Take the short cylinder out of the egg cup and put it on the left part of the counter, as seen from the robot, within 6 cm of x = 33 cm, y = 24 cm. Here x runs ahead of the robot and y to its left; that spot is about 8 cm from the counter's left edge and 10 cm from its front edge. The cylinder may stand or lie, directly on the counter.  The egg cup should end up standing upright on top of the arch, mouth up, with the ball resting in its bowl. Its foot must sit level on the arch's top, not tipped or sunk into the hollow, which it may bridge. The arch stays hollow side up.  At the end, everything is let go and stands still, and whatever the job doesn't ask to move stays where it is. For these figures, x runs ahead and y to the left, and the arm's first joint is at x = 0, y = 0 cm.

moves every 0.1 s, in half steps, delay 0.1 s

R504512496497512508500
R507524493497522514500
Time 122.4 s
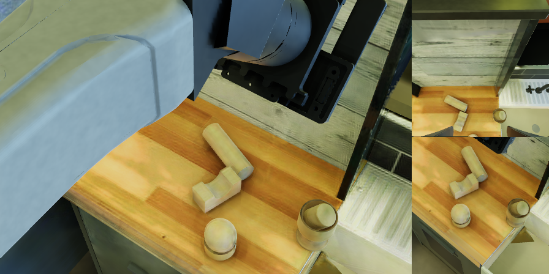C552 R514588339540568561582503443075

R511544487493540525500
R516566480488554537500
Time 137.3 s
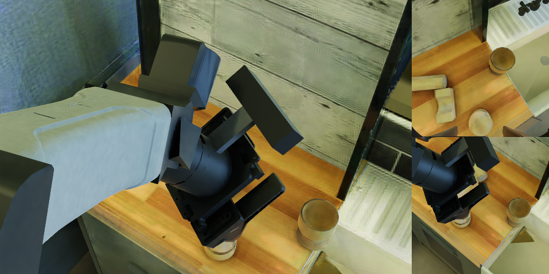C552 R501638332551582524543500410063

R502538504
R504532504
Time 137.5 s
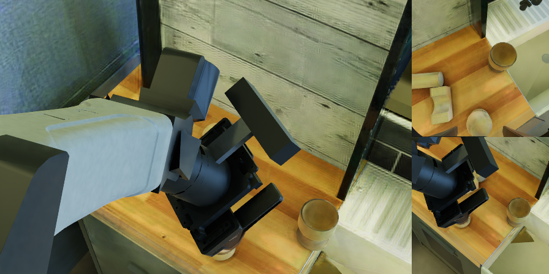C552 R501641332551583524543500410063

R504530504
R502534502
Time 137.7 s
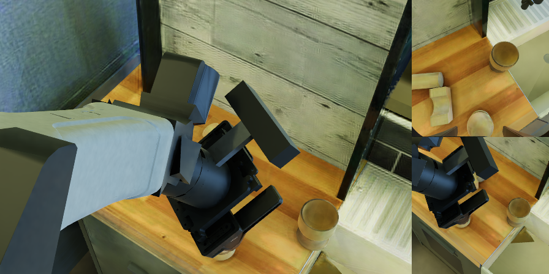C552 R501642332551582525543501410063

R500536498
R500534498
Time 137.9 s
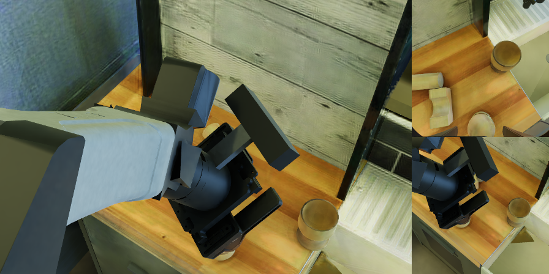C552 R501644333551582525543501410063

R500532498
R500530498
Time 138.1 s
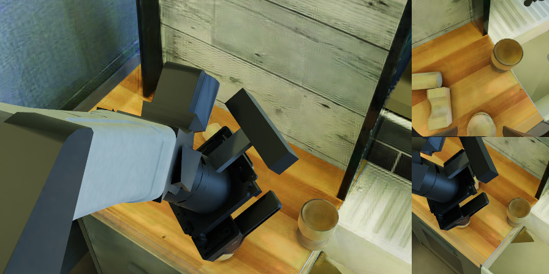C552 R501645333551582525543501410063

R500526496
R498520496
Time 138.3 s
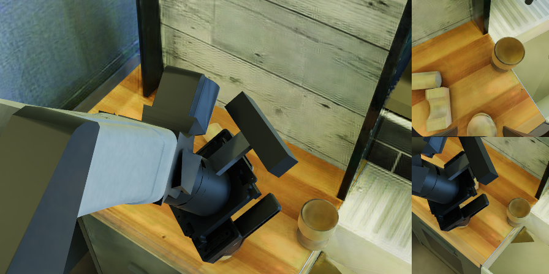C552 R501646333552582525543501410063

R498516496
R499516494
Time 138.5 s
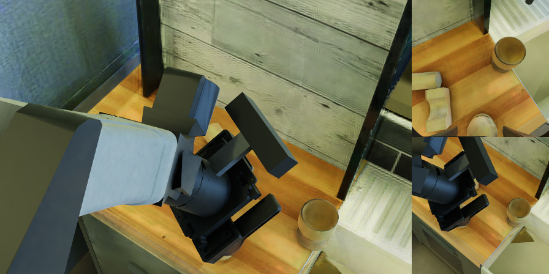C552 R501647333552582526543501410063

R499518494
R499518494
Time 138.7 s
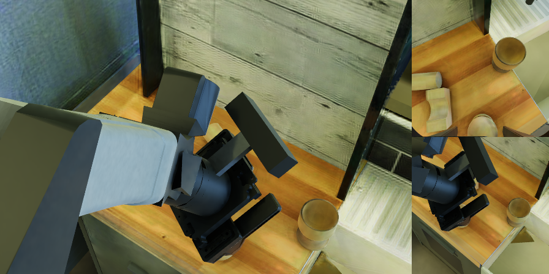C552 R502647333552582526543501410063

R499514494
R499508494
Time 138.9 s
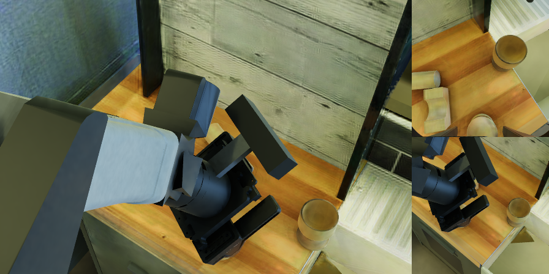C552 R501648333551582524543500410063

R500502498
hold
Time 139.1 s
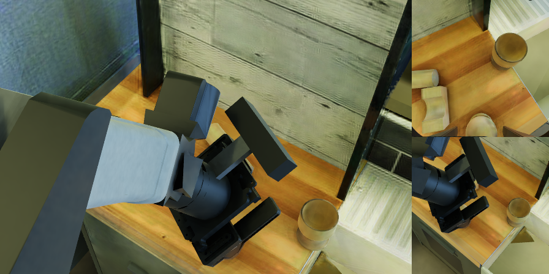C552 R501648332551583524543500410063

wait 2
R500500500500500500465
R500500500500500500465
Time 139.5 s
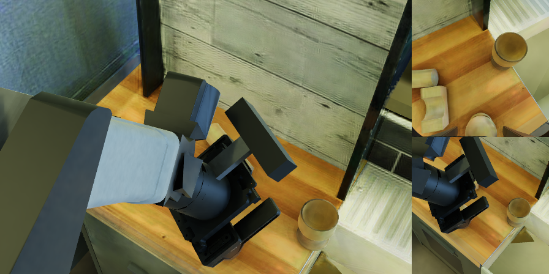C552 R501649332551583524543500410057

R500500500500500500478
R500500498500500500492
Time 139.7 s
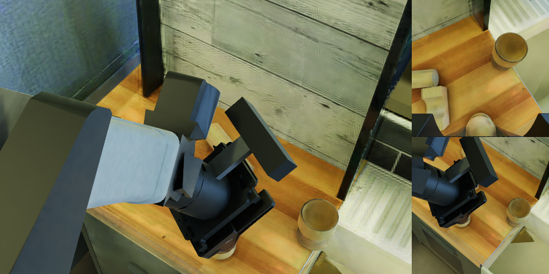C552 R501649332551583524543500410037

R500500498500500500492
R500500498500500500492
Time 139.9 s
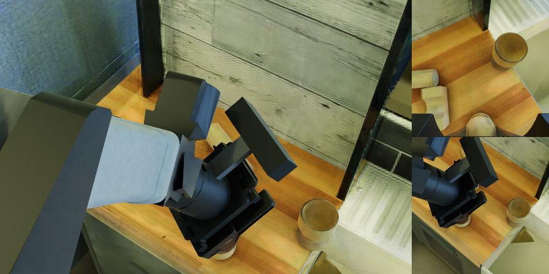C552 R501649332551583524543500410037

R500482500
R502464502
R502436502
R502406502
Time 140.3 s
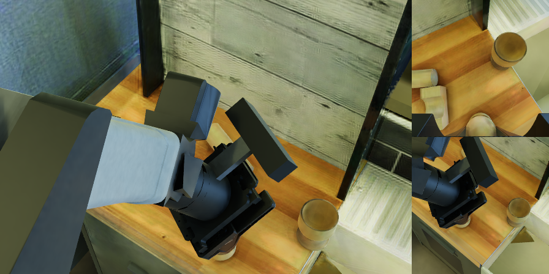C552 R501648332551583523543499410037

R527390511507500495490
R549392509507500489490
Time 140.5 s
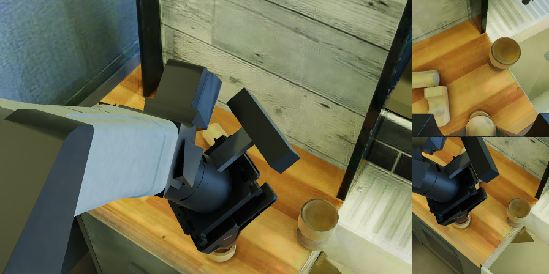C552 R502642332551583524542500409037

R584422503505500487490
R606448503502496484490
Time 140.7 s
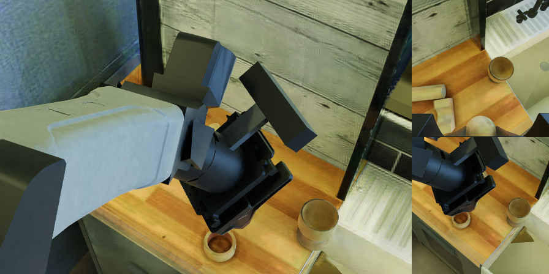C552 R507635334554580525541501409037

R618468511504494482490
R619480531510492479490
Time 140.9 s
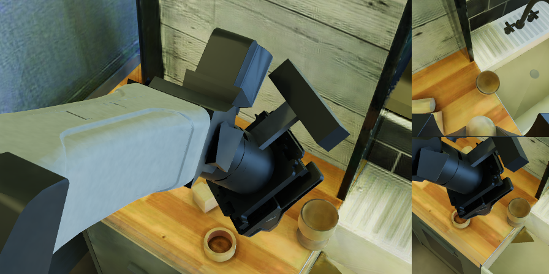C552 R515633331557579522538498408037

R598488543514488481490
R577490547516488482490
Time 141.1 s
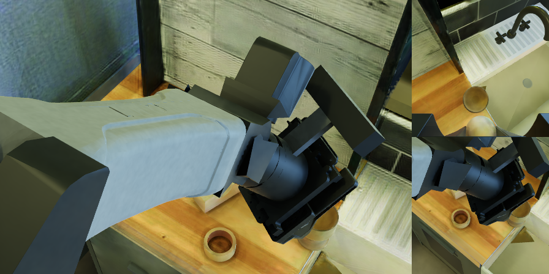C552 R524635330559578521538496407037

R551478548516490486490
R532472544513492487490
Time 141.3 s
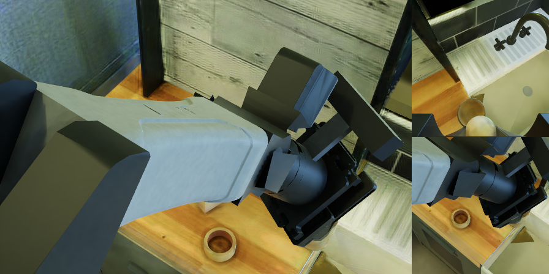C552 R528637331561576523539496408037

R518474536511492491490
R515474530511494493490
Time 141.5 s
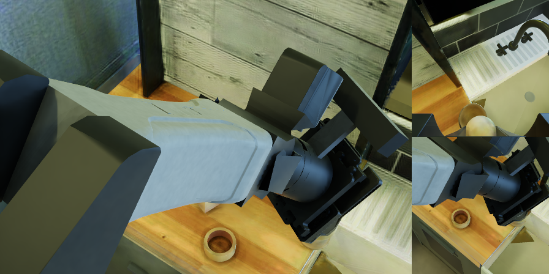C552 R530636332562575525540497409037

R513474530511496495490
R511476525509496495490
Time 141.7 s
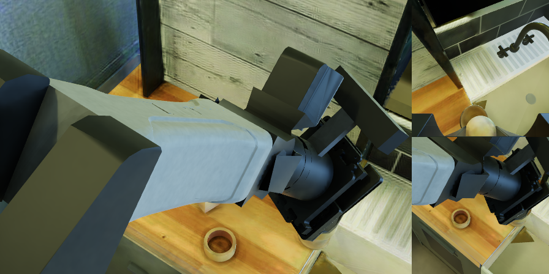C552 R530636332562574526541497409037

R512478523507498495490
R508482517506498497490
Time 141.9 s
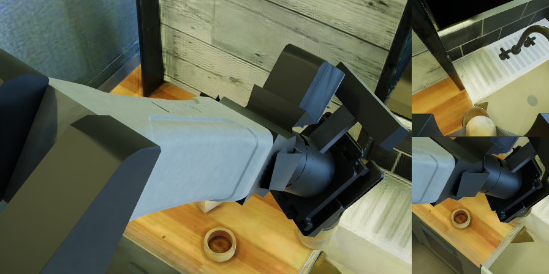C552 R531635334562573527542498409037

R505490511
R500500502
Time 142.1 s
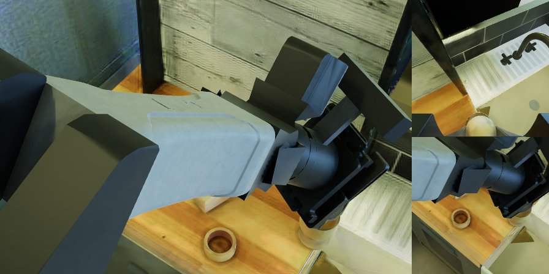C552 R532633335563572529542500409037

hold
hold
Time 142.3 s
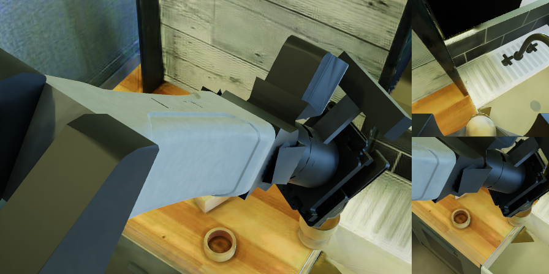C552 R532633336563572530542500409037

hold
R500510498
R502518500
R502524500
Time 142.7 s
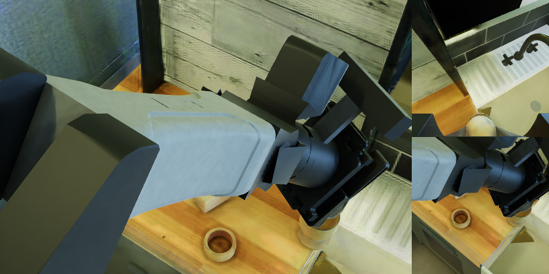C552 R532633336563572530542500409037

R500526498
R498526496
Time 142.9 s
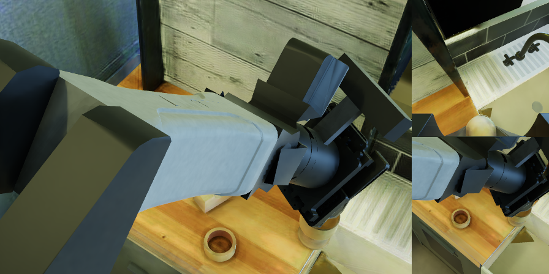C552 R532635337563571530543500410037

R497528492
R495534489
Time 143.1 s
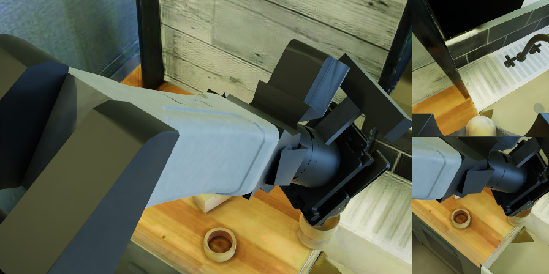C552 R533635337564571531543501410037

R492534485
R490532483494502503490
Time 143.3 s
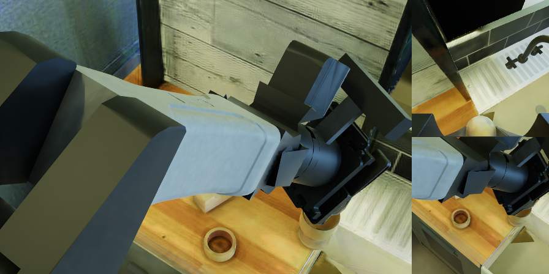C552 R534636338564570531543501410037

R488528481494502503490
R488524481496502504490
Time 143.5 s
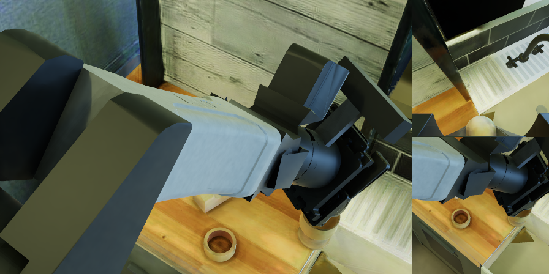C552 R534637338564570531543501410037

R488522481
R488522481496500504490
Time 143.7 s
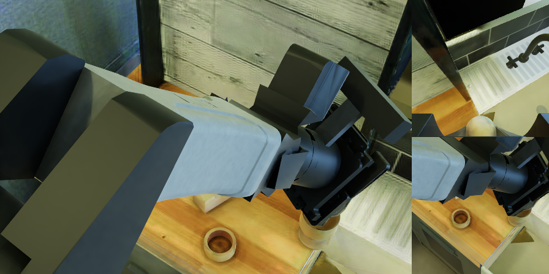C552 R534637338564570531543501410037

R488520483496500504490
R495510489
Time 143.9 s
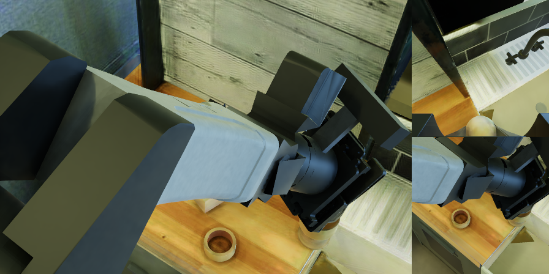C552 R532639337563571530543501410037

hold
hold
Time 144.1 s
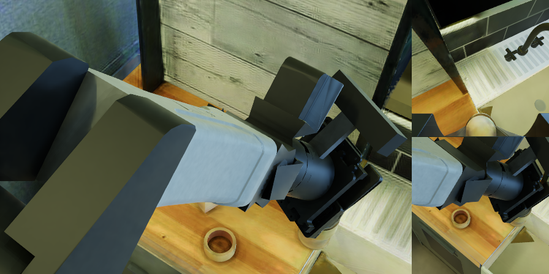C552 R532640336563572530543500410037

hold
hold
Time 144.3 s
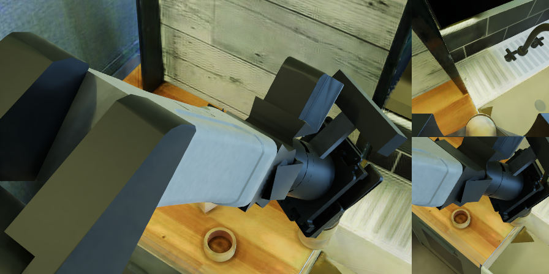C552 R532640336563572530543500410037

hold
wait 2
R498500500500500500529
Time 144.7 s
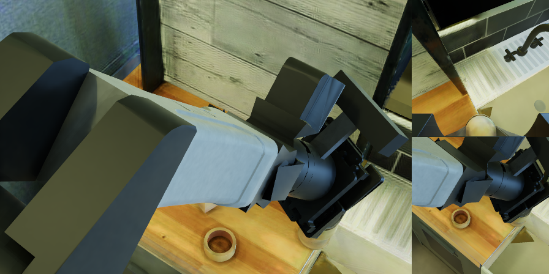C552 R532640336563572530542500409037

R498500500500500500529
R500498500500500500523
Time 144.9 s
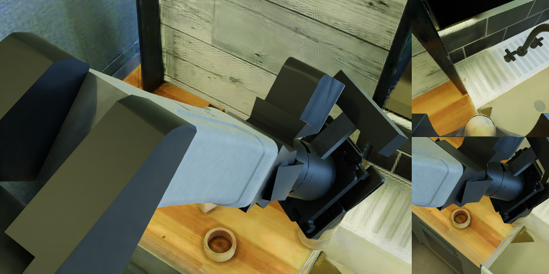C552 R532640336563572530542500409053

hold
hold
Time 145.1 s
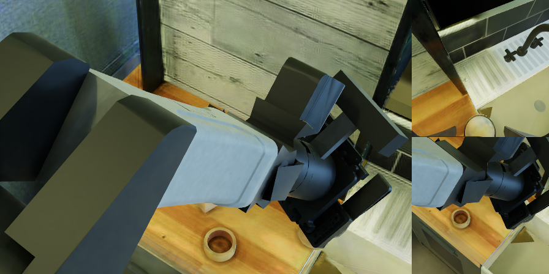C552 R532640336563572530542500409066

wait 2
R502506502
R504512502
R506516503
